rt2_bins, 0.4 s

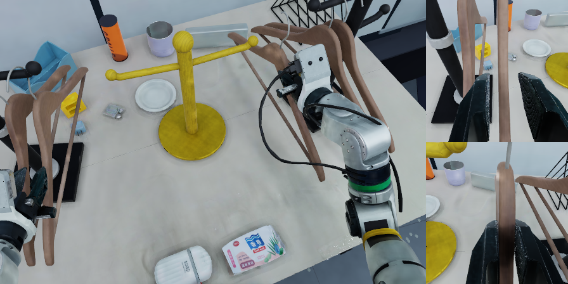R 456 -198 214, 95 6 -31, 8 -100 5, 12. L 373 278 235, 93 -20 -31, -22 -98 -3, 24. Camera 82 75 697, 48 -16 -86, -31 -95 0

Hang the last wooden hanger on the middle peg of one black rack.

0 117 116 153 129 128 141 255 128 128 128 128 128 128 180
